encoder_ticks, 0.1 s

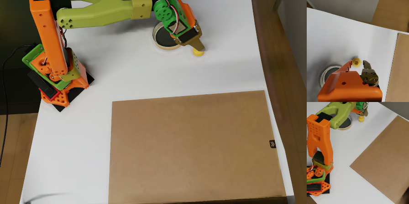R joints -59 17 2 46 -88, 243 -153 43, 37 -22 -90, -51 -86 0, 25. Camera 5 -337 476, 18 35 -92, 69 -71 -14
1373,2237,2070,2566,1045,25

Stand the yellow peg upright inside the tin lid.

1373,2243,2093,2541,1044,25
